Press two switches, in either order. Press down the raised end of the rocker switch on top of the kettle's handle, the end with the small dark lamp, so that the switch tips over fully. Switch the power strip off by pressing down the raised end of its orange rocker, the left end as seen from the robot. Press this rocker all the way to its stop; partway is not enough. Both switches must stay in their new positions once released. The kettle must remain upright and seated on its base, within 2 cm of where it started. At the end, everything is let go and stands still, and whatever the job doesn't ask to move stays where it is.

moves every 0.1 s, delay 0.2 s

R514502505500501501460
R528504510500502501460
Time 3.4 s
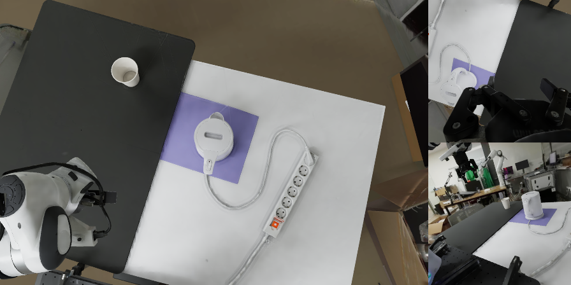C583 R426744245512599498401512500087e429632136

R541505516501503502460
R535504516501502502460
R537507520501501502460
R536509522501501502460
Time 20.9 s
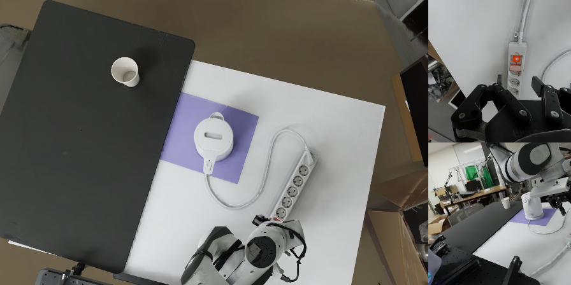C583 R552803222528596507417520552065e473658173

R493487495499499500507
R496491497
R498495499
hold
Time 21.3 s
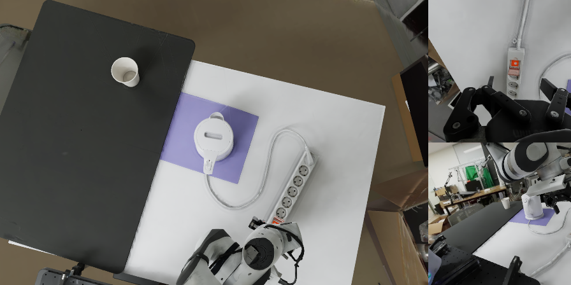C583 R549801219527596505417521551087e471655172

R502503500
R503503501
R503503502
R503503502
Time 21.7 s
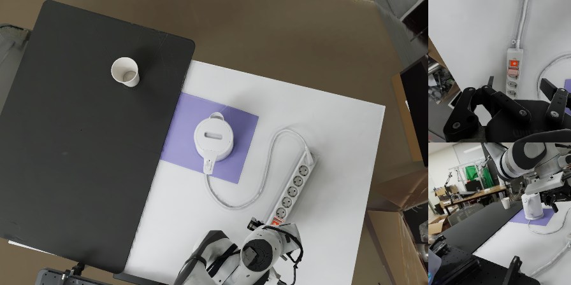C583 R548799218526596504416521551087e470654171

R503503502
R503503502
R503503502
R503503502
R504502502
R504501503
R504500503
R503500502
hold
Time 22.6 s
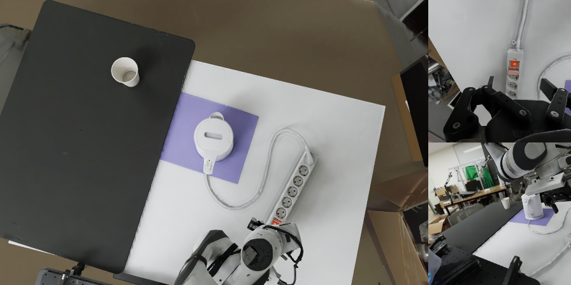C583 R548800219526596504416521551087e470655172

hold
hold
hold
hold
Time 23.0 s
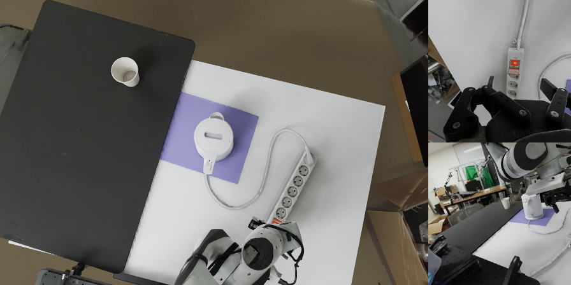C583 R549800219527596504416521551087e470655172

hold
hold
hold
hold
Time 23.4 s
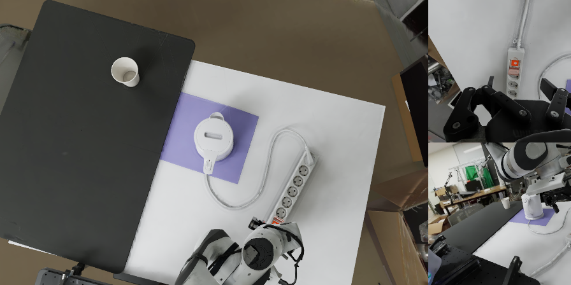C583 R549800219527596504416521551087e470655172

hold
hold
hold
hold
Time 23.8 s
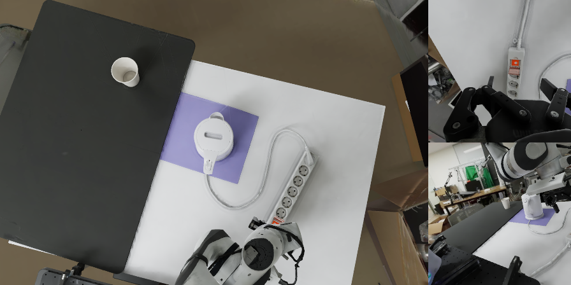C583 R549800219527596504416521551087e470655172

hold
hold
hold
hold
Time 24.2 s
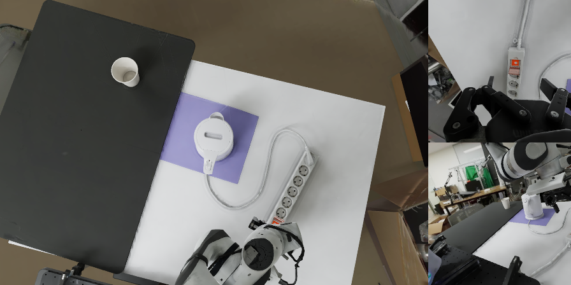C583 R549800219527596505416521551087e470655172

done
